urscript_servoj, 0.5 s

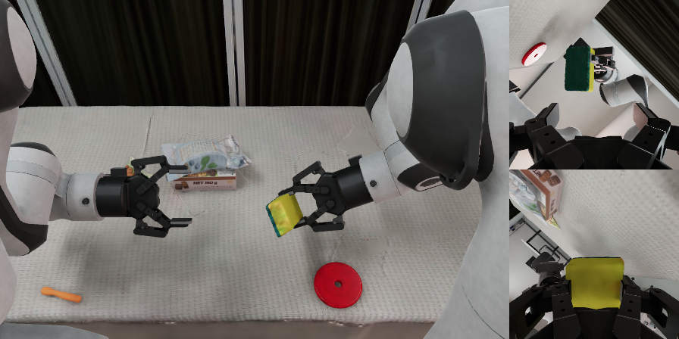R joints 33 11 -36 -148 74 107 -65, 370 -78 131, -9 88 -47, -69 -40 -61, 47. L joints -1 16 20 -150 -76 81 -12, 351 112 190, 4 -100 0, 70 3 72, 85. Camera -112 -25 837, 63 2 -77, 3 -100 0
servoj([0.5812, 0.1863, -0.6276, -2.5886, 1.2919, 1.8726, -1.1427]) # right
rq_move(113) # right
servoj([-0.0108, 0.2782, 0.3494, -2.6223, -1.3189, 1.4197, -0.2132]) # left
rq_move(1) # left

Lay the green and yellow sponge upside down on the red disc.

servoj([0.6437, -0.1430, -0.5770, -2.7826, 0.8725, 2.3892, -0.6918]) # right
rq_move(233) # right
servoj([-0.0115, 0.2833, 0.3494, -2.6177, -1.3185, 1.4092, -0.2121]) # left
rq_move(0) # left
